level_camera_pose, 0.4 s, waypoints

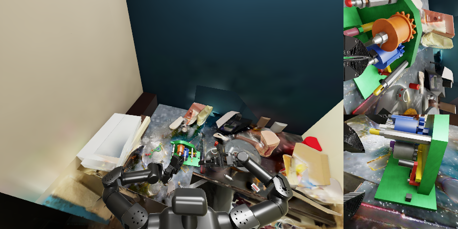R 245 1096 496, -69 71 16, 72 69 7, 69. L 79 1061 521, 51 50 70, 81 0 -59, 0. Camera 1192, 0 71 70, 100 0 0
R561774374431571516572569507069 L520765380551550570581500441000

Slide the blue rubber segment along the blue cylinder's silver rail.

R561774374431571516572569507070 L520765382551550570581500441000
